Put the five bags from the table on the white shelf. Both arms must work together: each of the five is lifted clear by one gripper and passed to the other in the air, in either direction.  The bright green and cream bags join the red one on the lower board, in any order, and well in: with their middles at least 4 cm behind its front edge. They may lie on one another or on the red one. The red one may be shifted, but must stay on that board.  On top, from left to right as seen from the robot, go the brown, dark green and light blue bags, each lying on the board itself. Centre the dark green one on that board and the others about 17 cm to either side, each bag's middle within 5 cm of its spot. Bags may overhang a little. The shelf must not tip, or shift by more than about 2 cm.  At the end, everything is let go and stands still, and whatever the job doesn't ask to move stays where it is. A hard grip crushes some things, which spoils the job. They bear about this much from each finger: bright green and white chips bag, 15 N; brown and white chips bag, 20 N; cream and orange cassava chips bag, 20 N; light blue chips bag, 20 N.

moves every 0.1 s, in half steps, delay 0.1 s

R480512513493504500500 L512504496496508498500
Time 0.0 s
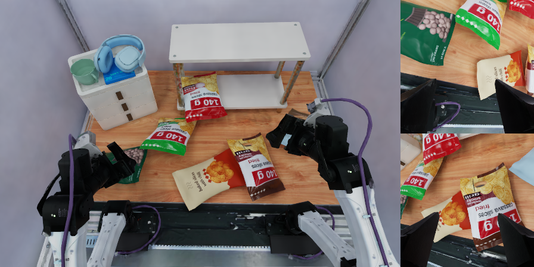C559 R558667349473554580590544500084 L435673332511563577588458522083

R462524526487508500500 L524510492492516496500
R442536539482516499500 L536514488488524497500
R440538551481526502500 L543520484483528498500
R445528557487536503500 L542522486482526499500
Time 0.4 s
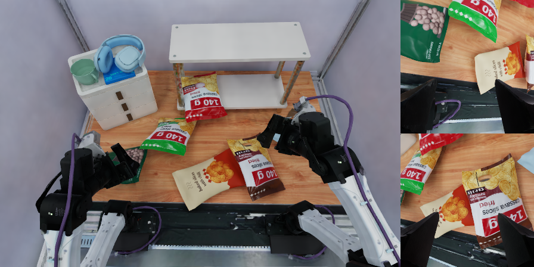C559 R551673351472563573591542498084 L439673331520565573590458512083

R449518562492542503500 L534522489484518502500
R447510563496542505500 L527522492485510504500
R445498563499542508500 L530520490488512504500
R441496565502542509500 L536520488489516506500
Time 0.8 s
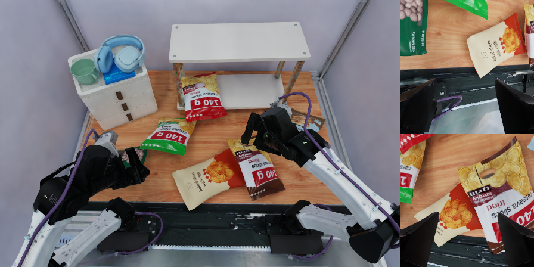C559 R541684356484574565592535482084 L447676327533571563591460497083

R437500563502542509500 L539522488492516509500
R436504561500538507500 L540522487494516509500
R437510559498538507500 L545522486497516510500
R437510559498536507500 L547522486500516510500
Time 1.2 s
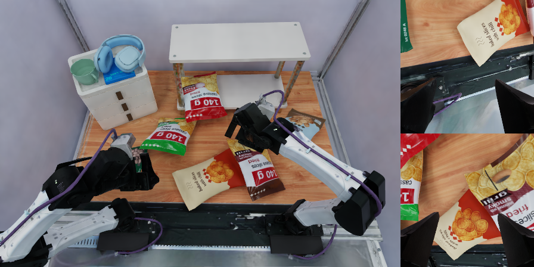C559 R531690363494579561589532467084 L454680324540575553592463483083

R439514552496534505500 L551520488502516509500
R440520546492532503500 L560522487504516509500
R442526542491530502500 L568522483506518508500
R445528540490530500500 L573522480506520505500
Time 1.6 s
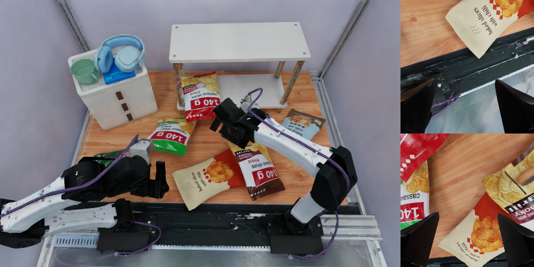C559 R519697371501582557584530455084 L462684319541579545591471470083

R448532537489528499500 L575526480506520505500
R451536535489528499500 L580528479505520504500
R453538534489528499500 L582530475505522504500
R459534526490526497500 L585532476502524503500
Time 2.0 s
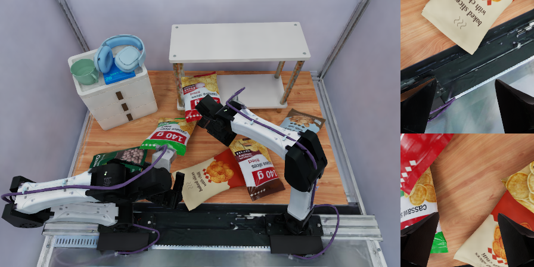C559 R511704376506586550579526445084 L472689315541582540588477458083

R467528520490524497500 L586534474500526503500
R474524515492522499500 L586532474500528503500
R488508507494518499500 L587536466497534502500
R497498502497512500500 L588534463494536502500
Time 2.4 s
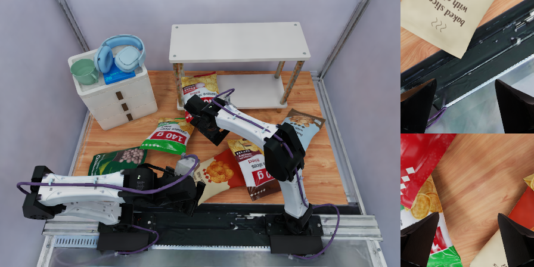C559 R504712381512589544574522436084 L483696312538585536584484449083

R502488496499508498500 L585532463494536502500
R502484499 L583532464494536502500
R500484500 L582524465494536499500
R500486500 L577512469495532496500
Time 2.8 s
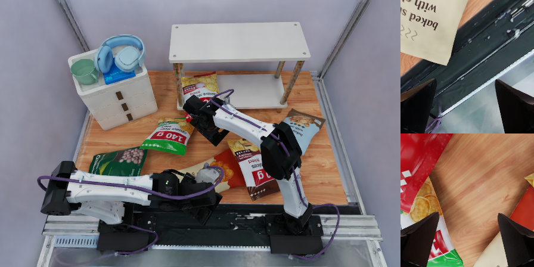C559 R503713381514590542572521433084 L494706307536589528577489437083

R500486497 L572500472496528491500
R502486499 L561486478497522490500
R502486499 L551486481497518490500
R500486500 L548484484498516491500
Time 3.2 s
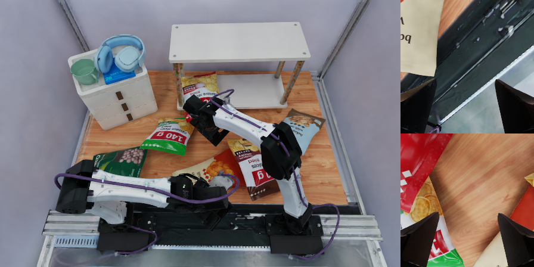C559 R503713381514590542571521433084 L501712304535591521568491427083

R500486500 L543488484497514492500
R500486500 L539488485497512492500
R500486500 L537488486497512492500
R500486500 L537486486497510492500
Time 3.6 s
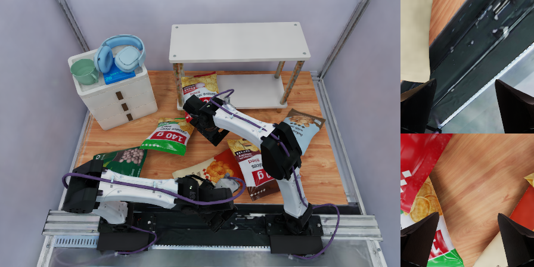C559 R503713381514590542571521433084 L504714303535592519564491424083

R500488500 L539486485497510492500
R502494499 L536484488498510491500
R503500498 L530480487498508491500
R504502499 L527476489498506491500
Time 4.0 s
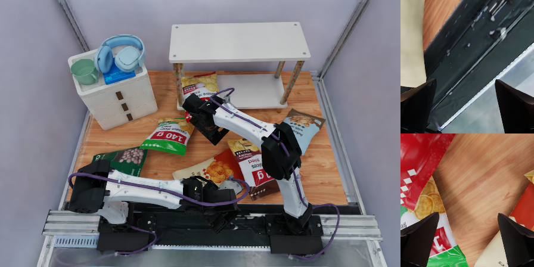C559 R503711381514590542570521432084 L506716302534592517562492422083

L526474491498506491500
L524476492498504491500
L521478491498504491500
L520478493498504491500
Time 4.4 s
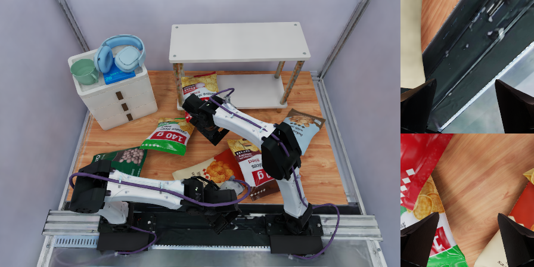C559 R503711381514590542570521432084 L507716302535592517561492421083

L521478491498504491500
L520478493498504491500
L520478493498504491500
L520478493498504491500
L520478493498504491500
L520478493498504491500
L518478494498502491500
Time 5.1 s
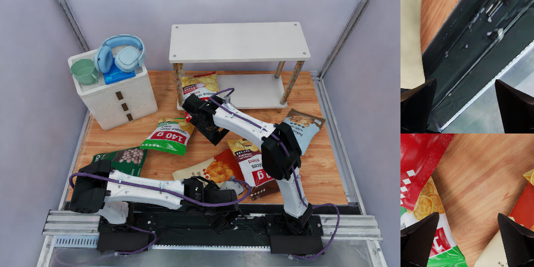C559 R503711381514589542570521432084 L507716302535592517561491421083

L516482495498502494500
L508488497
L503492498
L500496500
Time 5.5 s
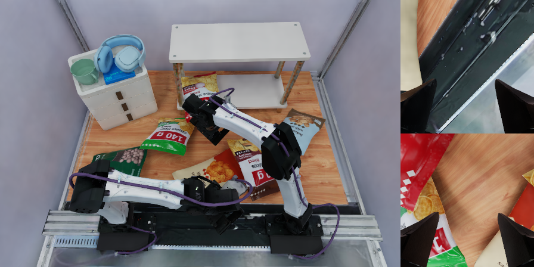C559 R503711381515589542570521432084 L509714301538591516560489421083

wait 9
R500518497 L497516500
R500534497 L497532500
R500556497 L497558500
R494566499 L494586499
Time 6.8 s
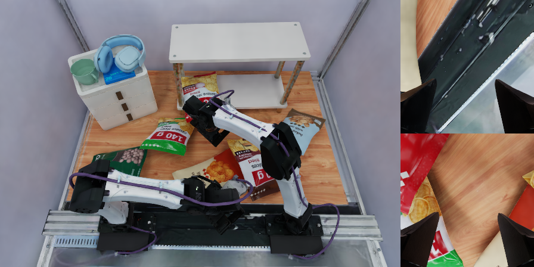C559 R504714381515590542570520432084 L510713301540590516559488420083

R491568502 L490604500
R488564504 L493602500
R490544500505500506500 L490574507
R490524497505500506500 L485552514
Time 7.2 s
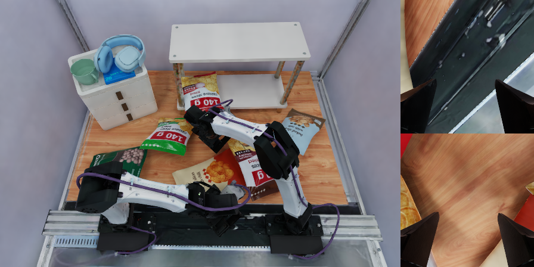C559 R505726379517590540571517432084 L509725301537591516560490420083

R496510491505500506500 L472536519
R498500484505500506500 L459530526500498497500
R502494483504500502500 L451520528499492496500
R506482485504498502500 L448506525498490491500
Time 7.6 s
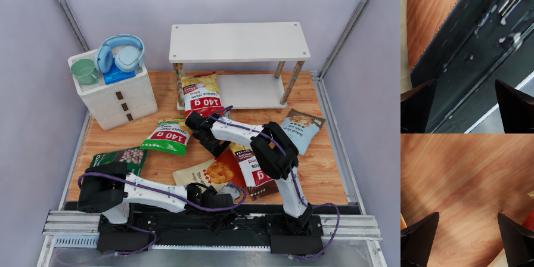C559 R506732377517590540572517432084 L506731303537592515560489420083

R506472485503498500500 L447502526499486488500
R511474479500496500500 L442504529497484490500
R512474473499494496500 L437508536497480492500
R514476469498492494500 L436510539497480492500
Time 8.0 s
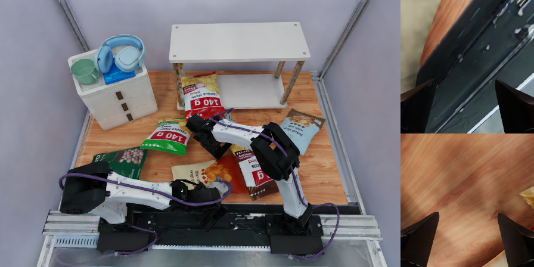C559 R507733376518589541572516433084 L499729306542590515563484424083

R513478465498490494500 L436512541497480492500
R511478461495490494500 L436514541497480492500
R511480459495490494500 L442514542495480494500
R508480458492490493500 L445516540496484495500
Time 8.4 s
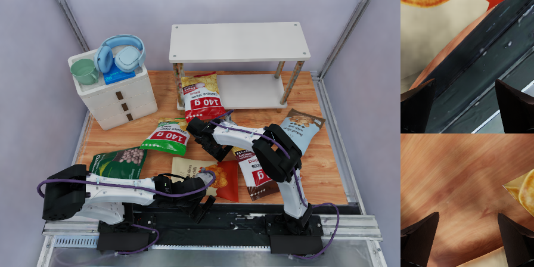C559 R509733373520589542574514435084 L491728312545588518569478431083

R507480457492490493500 L451516538498486497500
R504480456492490493500 L451518535498490497500
R502480460495492496500 L458520527499492498500
R502480466494492499500 L465520520
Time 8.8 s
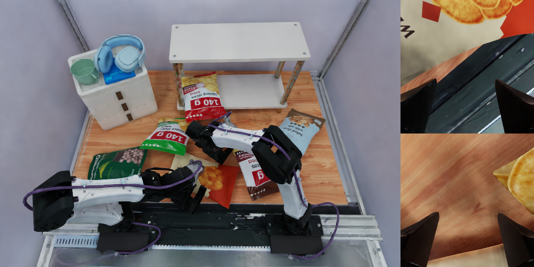C559 R510733370523588541577510437084 L486728318547586520574474438083

R502478473496494501500 L473520508
R500478480 L480520500
R505458494 L479508489
R511440504 L474494479
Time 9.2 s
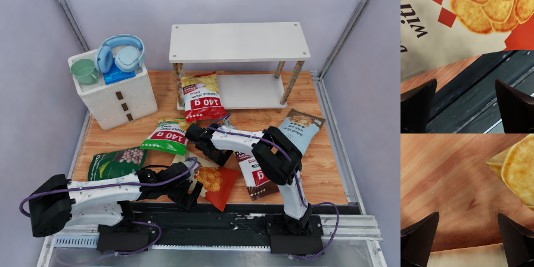C559 R510733367524588541578507438084 L483728321547585521575474439083

R509402506 L473470478
R502366506499498506500 L474450479
R496336508507498515500 L483432488496496505500
R500328500510498520500 L490424493496494505500
